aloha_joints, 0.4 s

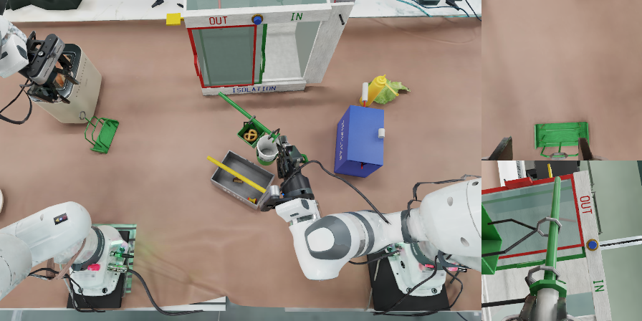R joints -53 1 143 -149 -100 97 68, 258 -73 309, 98 20 -5, 8 -17 98, 18. L joints 28 -26 -18 -135 -19 107 123, 410 530 335, -1 -20 -98, -97 25 -4, 55. Camera -50 34 1037, 33 1 -94, -1 -100 -1
[0.481, -0.452, -0.306, -2.362, -0.339, 1.875, 2.149, 0.65, -0.927, 0.025, 2.492, -2.597, -1.742, 1.687, 1.195, 0.22]

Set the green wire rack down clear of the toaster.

[0.525, -0.323, -0.283, -2.375, -0.289, 1.970, 2.206, 0.66, -0.927, 0.025, 2.492, -2.597, -1.742, 1.687, 1.195, 0.00]
